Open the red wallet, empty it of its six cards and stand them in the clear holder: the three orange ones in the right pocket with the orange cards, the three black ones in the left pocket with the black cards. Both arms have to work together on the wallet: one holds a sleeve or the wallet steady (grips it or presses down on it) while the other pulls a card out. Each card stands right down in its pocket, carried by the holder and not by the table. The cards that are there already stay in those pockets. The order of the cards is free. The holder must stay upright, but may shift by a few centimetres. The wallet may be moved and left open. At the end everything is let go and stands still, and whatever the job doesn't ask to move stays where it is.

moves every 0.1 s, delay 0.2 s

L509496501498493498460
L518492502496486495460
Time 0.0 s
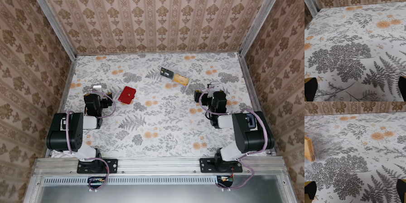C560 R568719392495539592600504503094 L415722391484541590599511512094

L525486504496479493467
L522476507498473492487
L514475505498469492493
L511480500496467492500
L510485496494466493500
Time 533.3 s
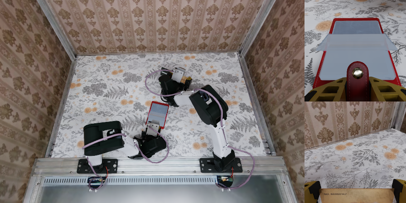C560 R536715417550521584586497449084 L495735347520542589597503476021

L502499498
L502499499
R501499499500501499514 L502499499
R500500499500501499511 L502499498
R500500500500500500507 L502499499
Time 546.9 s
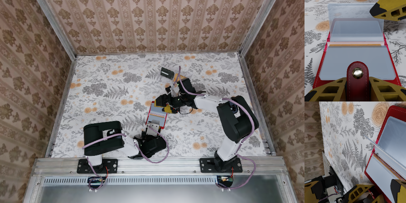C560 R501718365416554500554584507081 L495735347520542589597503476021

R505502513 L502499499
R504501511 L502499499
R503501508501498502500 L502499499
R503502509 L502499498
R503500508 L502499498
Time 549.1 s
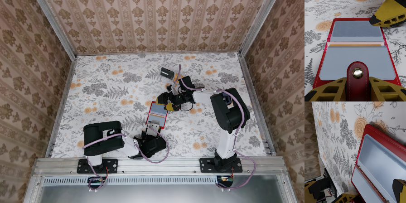C560 R503725372416555498555584507085 L495735347520542589597503476021

L502499499
R506494496499500500495 L502499499
R512487492499500500495 L502499499
R512489487498503493490 L502499498
R509490482498506487490 L502499499
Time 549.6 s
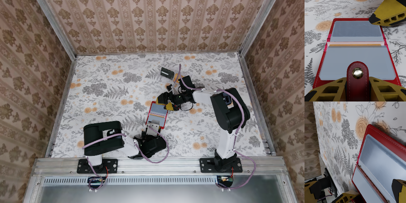C560 R503725372416554497554584507082 L495735347520542589597503476021

R506493479498509481490 L502499499
R505500477496511477493 L502499499
R507508475494513474500 L502499498
R511513476493516473500 L502499499
R511513480494516473490 L502499499
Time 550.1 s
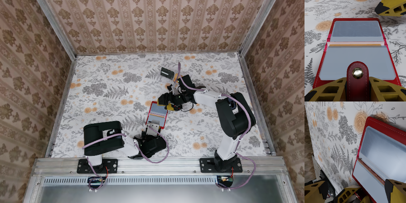C560 R504722368424565501565576504066 L495735347520542589597503476021

R509511483495516475495 L502499499
R508510486496516476495 L502499499
R506507489498516477500 L502499499
R505506492499515478500 L502499499
R507507493499514479500 L502499499
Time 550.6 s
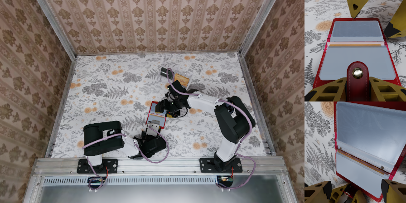C560 R503727360444583502583556491057 L495735347520542589597503476021

R509508494499513481500 L502499499
R511511496499511485500 L502499499
R512512497499509488500 L502499499
R512511499500507491500 L502499498
R509510499500506492500 L502499499
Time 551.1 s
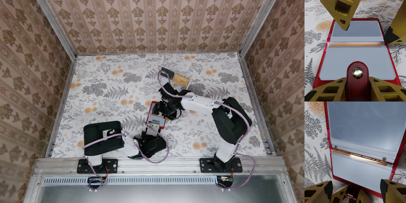C560 R501728358458591505589542483056 L495735347520542589597503476021

R508510498500505493500 L502499499
R507511498500504494500 L502499499
R507510498501504494500 L502499499
R506510498501504495500 L502499498
R506509498501504495500 L502499499
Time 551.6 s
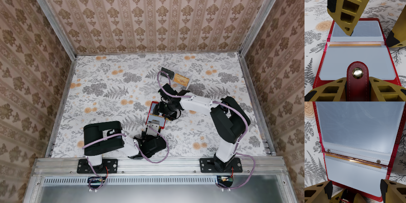C560 R502730358460592505590540481056 L495735347520542589597503476021

R506509498501504495500 L502499499
R506509498501504495500 L502499499
R506508498501503495500 L502499499
R506508498502503495500 L502499498
R506508498502503495500 L502499498
R506508498502503495500 L502499499
R507508498501503495500 L502499499
R507508498501504495500 L502499499
R507508498501503495500 L502499498
R507508498501503496500 L502499498
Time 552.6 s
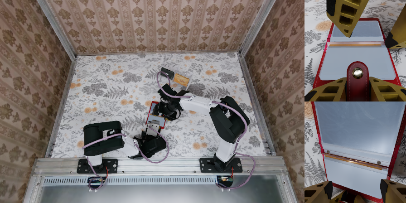C560 R502730358461592506590539480056 L495735347520542589597503476021

R507507498501503496500 L502499499
R507507497500503496500 L502499499
R506507497500503496500 L502499499
R506507497500502496500 L502499498
R507506497500502496500 L502499499
R507506497500502496500 L502499499
R507505497500502496500 L502499499
R508505497500502496500 L502499499
R508506497500502496500 L502499499
R507507497500502496500 L502499499
R507508497500502496500 L502499499
R507509497500502496500 L502499498
R507510497500502496500 L502499498
R507512497500502496500 L502499499
R507511497500502496500 L502499499
R507510497500502496500 L502499499
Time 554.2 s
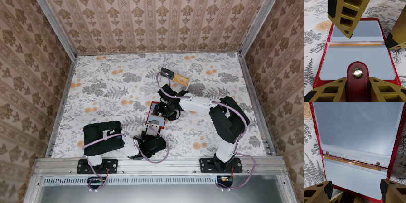C560 R502731358462592506590539480056 L495735347520542589597503476021

R506508498501502496500 L502499498
R506507498501502496500 L502499499
R507508498501502496500 L502499499
R507508497500502496500 L502499499
R507508497500502496500 L502499499
R507508497500502496500 L502499499
R507508497500502496500 L502499499
R507508497500502496500 L502499499
R506506497500502497500 L502499499
R503504498 L502499499
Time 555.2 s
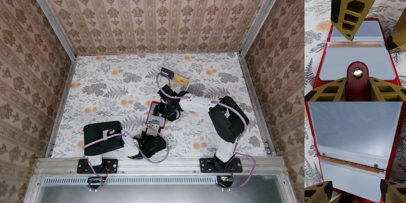C560 R503732358463592506590538480056 L495735347520542589597503476021

L502499498
L502499498
L502499499
R500501500 L502499499
R499502500 L502499498
R499503499 L502499498
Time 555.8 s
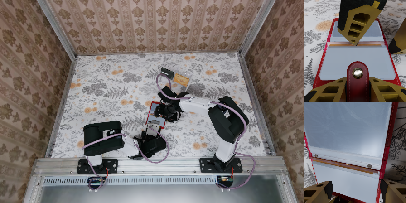C560 R504734357465593507591536478056 L495735347520542589597503476021

R499504499 L502499499
R499504499 L502499499
R499503500 L502499499
R499502501 L502499499
R499501501 L502499499
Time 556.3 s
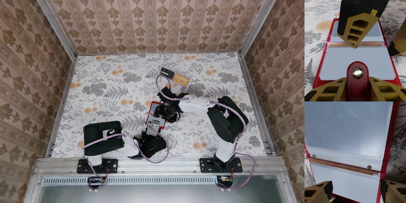C560 R503735357465593507591536478056 L495735347520542589597503476021

L502499498
L502499498
L502499499
L502499499
L502499499
L502499499
L502499499
L502499499
L502499499
L502499498
L502499498
L502499499
L502499499
R499501500500500500495 L502499499
R499501500500500500495 L502499499
R499501500500500500493 L502499499
R498501500 L502499499
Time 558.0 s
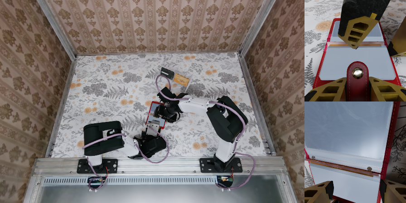C560 R503735357465593507591536478053 L495735347520542589597503476021

R498502500500499500490 L502499499
R499502499500500500492 L502499498
R498501500 L502499499
R496500500 L502499499
R496500500 L502499499
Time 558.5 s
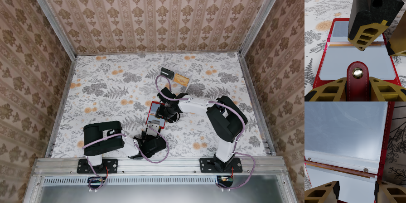C560 R504736357467594507591534477040 L495735347520542589597503476021

R496500500 L502499499
R496500500 L502499499
R496500500 L502499499
R496500500 L502499499
R496501500 L502499499
R496500500 L502499499
R497501500 L502499498
R496500501 L502499499
R497501500 L502499499
R497500501 L502499499
R497500500 L502499499
R496500500 L502499499
R497499501 L502499499
R497497502 L502499499
R497495502 L502499499
R497493502 L502499499
R497491503 L502499499
R497490503 L502499499
R497490503 L502499499
R497490503 L502499499
R497490503 L502499499
R497490503 L502499498
R497490503 L502499498
R497491503 L502499499
R497492503 L502499499
R497493503 L502499499
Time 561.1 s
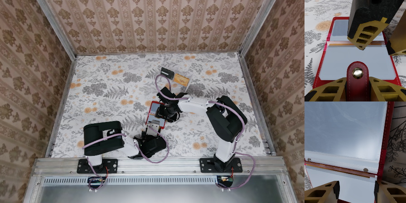C560 R504735357468594507591533477040 L495735347520542589597503476021

R497494503501499503500 L502499499
R497494503501499503500 L502499499
R497494503501499503500 L502499498
R497494503501499503500 L502499499
R497494503501499503500 L502499499
R497494503501499503500 L502499499
R497494503501499503500 L502499499
R497494502501499503500 L502499499
R497494502 L502499498
R497495502 L502499499
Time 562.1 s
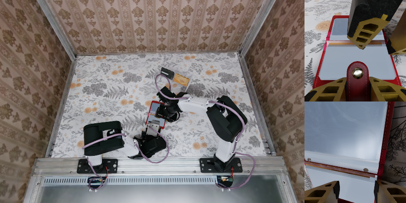C560 R504735357467594506592533477040 L495735347520542589597503476021

R497495502 L502499499
R497495503 L502499499
R497497502 L502499499
R498499502 L502499499
R498501502 L502499499
R499503501 L502499499
R499504501 L502499499
R499506501 L502499499
R499506499502500502516 L502499498
R499505498502500502516 L502499498
R501506497501500500509 L502499499
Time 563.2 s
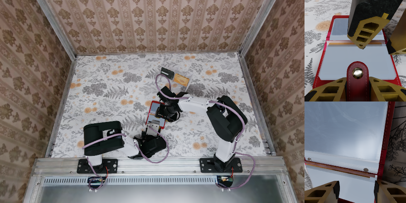C560 R504735357466594506591534477043 L495735347520542589597503476021

R505508494 L502499499
R505507493 L502499499
R505507493 L502499499
R505508493 L502499499
R505507493 L502499499
R505507493 L502499499
R505507493 L502499499
R505507493 L502499499
R505507493 L502499499
R505507493 L502499499
R505507493 L502499499
R505507494 L502499499
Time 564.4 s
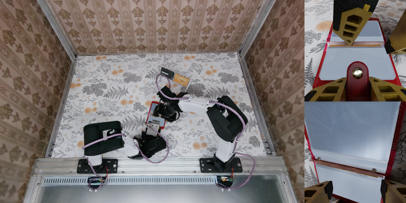C560 R502734358464593508590537478056 L495735347520542589597503476021

R505507494499500497500 L502499499
R505507494499500497500 L502499499
R505507494498500497500 L502499499
R505507494498501497500 L502499499
R505507494498501497500 L502499499
R505507494498500497500 L502499499
R505507494498500497500 L502499499
R503504495498500497513 L502499499
R502502496498501497513 L502499499
R504503496497501497507 L502499499
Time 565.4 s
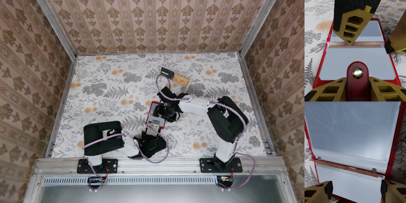C560 R502734358463592509590538479059 L495735347520542589597503476021

R507505495497501496500 L502499499
R506505495497501496500 L502499499
R506506495497501496500 L502499499
R506506494497501496500 L502499498
R506506494497501496500 L502499499
R506506494497501496500 L502499499
R506507494497501496500 L502499499
R506507494497501496500 L502499499
R506506494497501496500 L502499499
R506506494497501496500 L502499498
R506507494497501496500 L502499498
R506506494497501496500 L502499499
R506506494496501496500 L502499499
R506507494496501496500 L502499499
R506506494496501496500 L502499499
R506506494496501496500 L502499499
R506506494496501496500 L502499499
R506507494496501496500 L502499499
R506506494496501496500 L502499499
R506506494497501496500 L502499499
R504497496497501496500 L502499499
R502487497497501496500 L502499499
R503488497497501496500 L502499499
R504490500498502497500 L502499499
R507496500498502497495 L502499498
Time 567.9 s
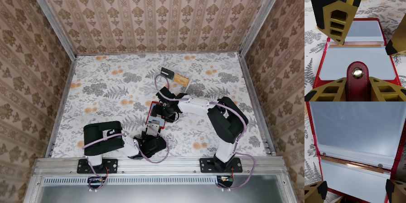C560 R501732357463593509590538481068 L495735347520542589597503476021

R508498500498502498495 L502499499
R507498501499502498491 L502499499
R507499501499502498494 L502499499
R508500500499502498500 L502499499
R508501500499502498500 L502499499
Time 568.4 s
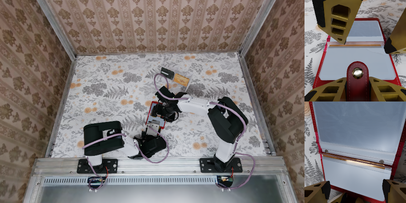C560 R501732357464593508591537480060 L495735347520542589597503476021

R509501500499502498500 L502499499
R509502499499502498500 L502499499
R509503499499502498500 L502499499
R509502500499502498500 L502499499
R509501500 L502499499
R508501501 L502499499
R508501501 L502499499
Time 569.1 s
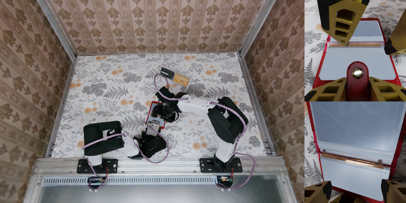C560 R501732356464593507591536480058 L495735347520542589597503476021

R508501501 L502499499
R508501501 L502499499
R508501501 L502499499
R507501500 L502499499
R506500500 L502499499
R505499500 L502499499
R504498500 L502499499
R504498500 L502499499
R504498501 L502499499
R504498501 L502499499
R504498501 L502499499
R504498501 L502499499
R504498501 L502499499
R504498500 L502499499
R503498500 L502499499
R502498500 L502499499
L502499498
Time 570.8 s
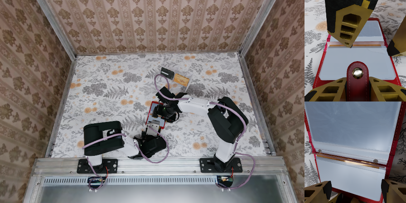C560 R502733356465593507591536480058 L495735347520542589597503476021

L502499499
L502499499
R501501500 L502499499
R501504500 L502499499
R501506500 L502499499
R500507500 L502499498
R498505502 L502499499
R497504503 L502499499
R496503505 L502499499
